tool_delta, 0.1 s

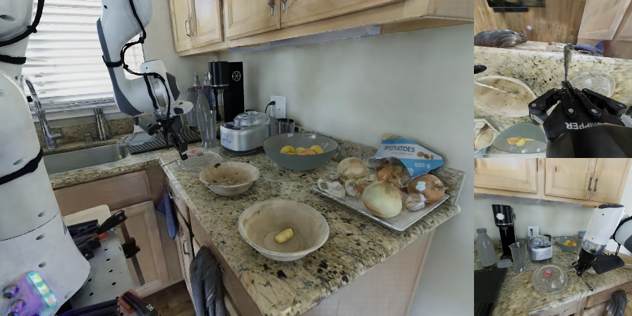R -220 322 864, 16 98 12, -54 -1 84, 7. Camera 410, -2 37 93, 100 5 0

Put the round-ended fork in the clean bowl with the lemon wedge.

R500497495501500499493
